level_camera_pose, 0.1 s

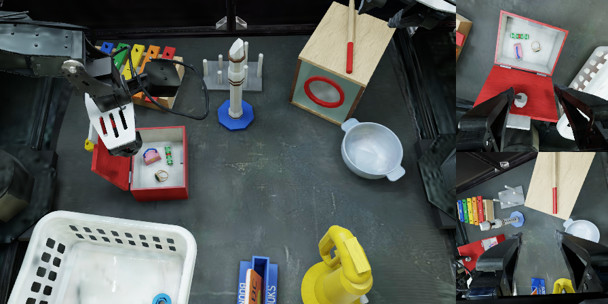R 222 439 449, -25 87 42, 92 35 -17, 45. L -178 602 333, 9 100 1, 36 -2 -93, 56. Camera 770, 0 89 45, 100 1 0
R555610362475587542592535483045 L455650333509600501536498407056

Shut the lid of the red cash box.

R556610362475587542592535484045 L446641335517598502522498402060
